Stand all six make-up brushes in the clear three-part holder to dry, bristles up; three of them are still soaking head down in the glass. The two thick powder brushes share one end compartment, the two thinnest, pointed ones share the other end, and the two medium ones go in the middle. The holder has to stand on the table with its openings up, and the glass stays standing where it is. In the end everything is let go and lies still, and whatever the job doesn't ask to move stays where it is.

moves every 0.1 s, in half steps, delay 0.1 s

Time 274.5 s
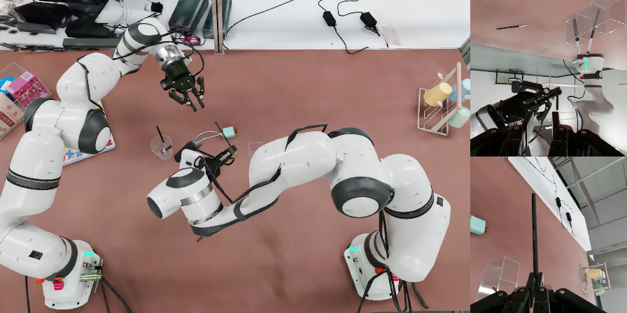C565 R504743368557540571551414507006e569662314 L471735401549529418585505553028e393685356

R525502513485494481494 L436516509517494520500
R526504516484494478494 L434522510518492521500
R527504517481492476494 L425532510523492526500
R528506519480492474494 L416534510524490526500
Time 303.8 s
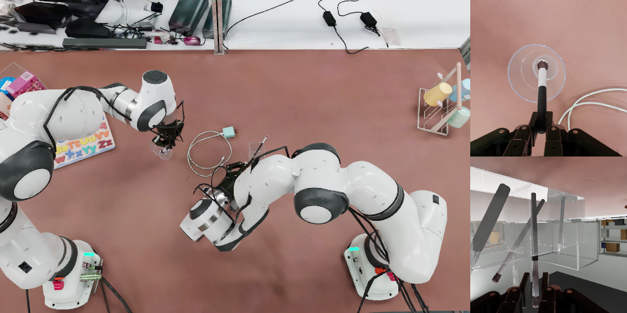C565 R524775370566506575425500566033e555685316 L445774386497599489569510572011e390639313

R502500496498502499507 L496500498499498502490
R504500497 L496500498499500502490
L496500498499500502490
hold
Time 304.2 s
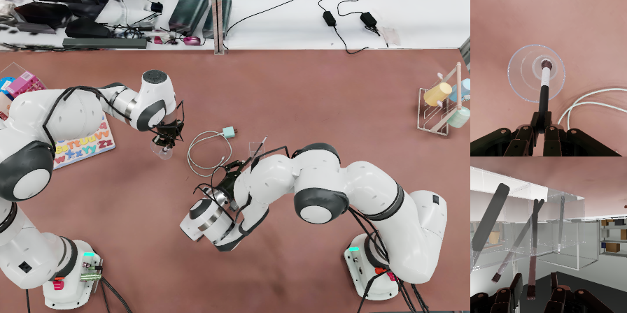C565 R524775370566506575425500566039e555685316 L445774386497599489569510572011e390639313

hold
hold
hold
hold
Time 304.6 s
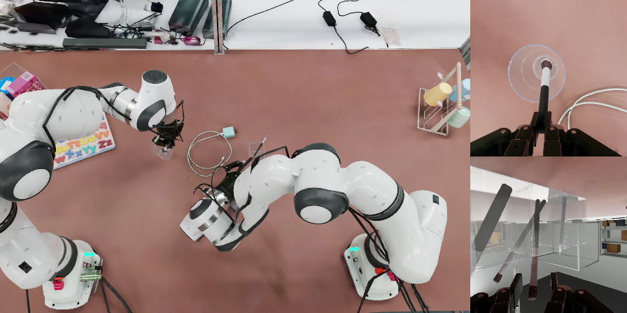C565 R524775370566506575425500566039e555685316 L445774386497599489569510572011e390639313

R489492487 L506474497
R477484474 L512448495
R467476464504500502500 L520420492
R460468456505500503500 L524402492
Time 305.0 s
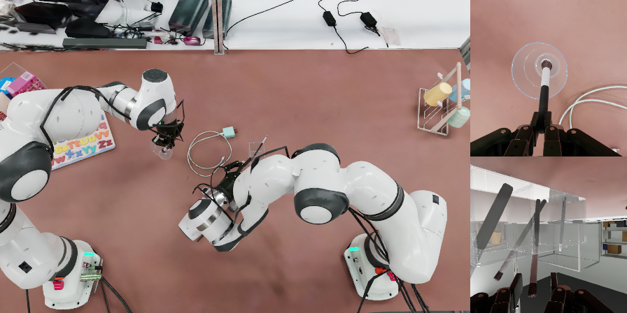C565 R523773368566507574425500567039e555685315 L446770384497599488569511572011e388638311

R459466453507498504500 L524394492
R469476465505498503500 L515424497
R475474478511500508500 L513428500
R480470487518500514500 L514430503
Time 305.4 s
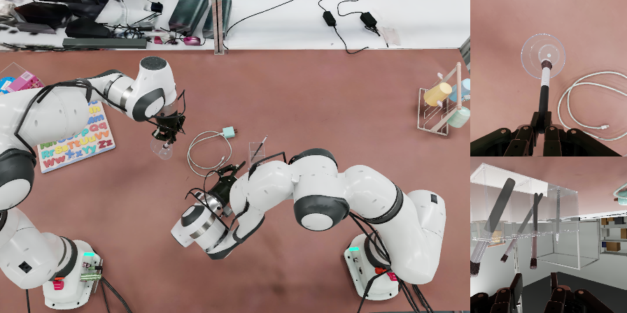C565 R517769363565507575425497566039e554685312 L449756382499599487569510572011e384635306

R480464492524502519500 L519420503503498504490
R483470493521500516500 L517436507
R481466492522500518500 L517434523499496497490
R480462494527498521500 L519432537493494492490
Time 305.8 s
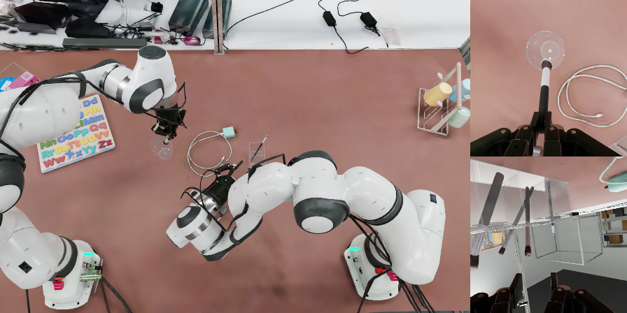C565 R515765362566506575426486566039e553685310 L451745382499599487568510572011e382634304

R478456495531498523500 L521428550487492486490
R475452496532496526500 L525430565482490479490
R471448496535494528500 L528438580477490474490
R472450497532494526500 L527456582478492477490
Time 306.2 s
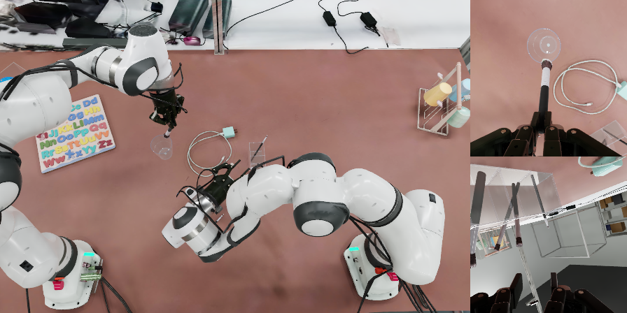C565 R513762361566505575429472565039e553685309 L453734386507598481565510576011e381634305

R469446499535494528500 L533466587473492474490
R464442499540492532500 L541470589468492470490
R461442502545492535500 L547474586465490468490
R456440502547490536500 L547478583465490468490
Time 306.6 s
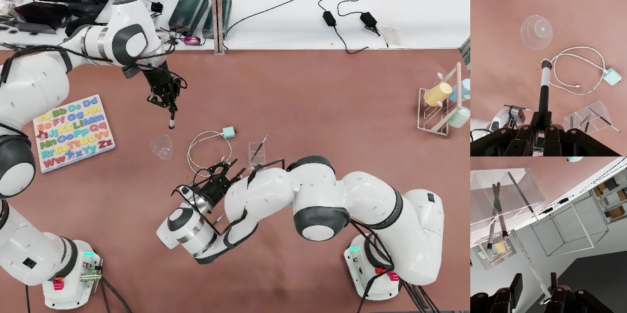C565 R509756360566504575436451559039e552685306 L456724396526591466560513579011e383638315

R456442502547490536500 L547484574463490467490
R453446503547490536500 L548488564463490467490
R453450503548490537500 L548494555463492467490
R453452503548488537500 L547500548463492467490
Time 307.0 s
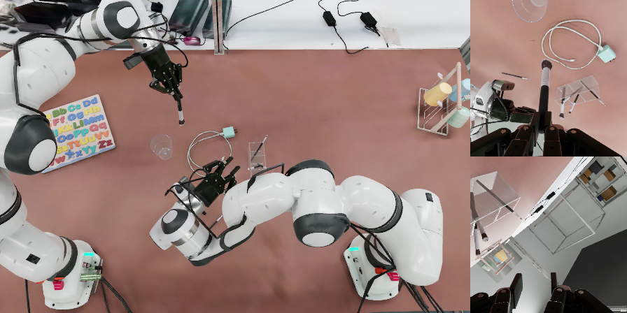C565 R504750359565501576446430547039e551685303 L460719402543576452556519581011e385645327

R452458502548488537500 L550504538462492469490
R453462500548490537500 L549508532461492471490
R453466500548490537500 L550514522459492471490
R450470501548490537500 L551518515458490473490
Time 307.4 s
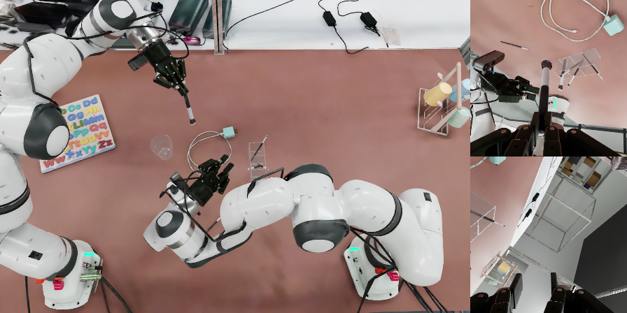C565 R499745358563499578461413530039e550686300 L466717405557557441556525579011e385653337

R450474501548490537500 L549524506456490472490
R451474499548490537500 L548528498455490474490
R451478499548488537500 L547534488453492473490
R451480499548488537500 L549540480453492473490
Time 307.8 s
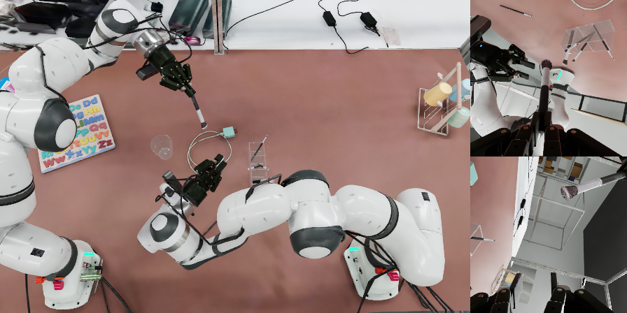C565 R494743358561496579478403512039e549690297 L472718403567533433558533574011e385660344

R452484497547488539500 L549548467452492475490
R452486497547488539500 L547554457450494474490
R453490503546488538500 L546558447452494475490
R458492507546488538500 L546562443453496473490
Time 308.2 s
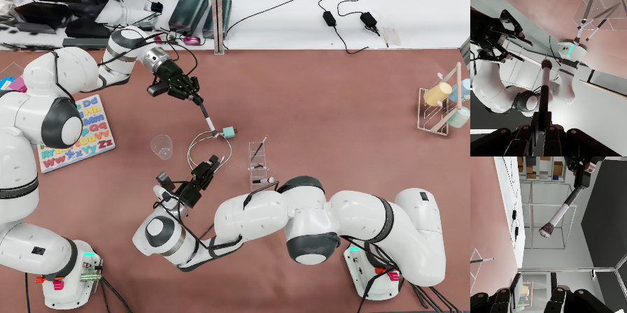C565 R488742357559493580497400493039e547695295 L478723396571507430561542567011e385666348

R480488534545490535500 L537558452462496478490
R498484555541490533500 L529552461472496481490
R502482553531490523500 L517538480481496488490
R508482558522490514500 L507526495490496493490
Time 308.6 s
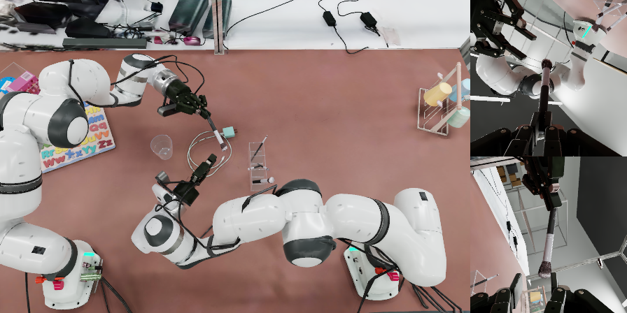C565 R488742360560489580511403478039e547698295 L483728389571490430565547559011e386671351

R513480557516490508500 L503516504496496495490
R515476553513488505500 L503514508499496497490
R515472549512488502500 L503516506
R511472540511488501500 L506516505
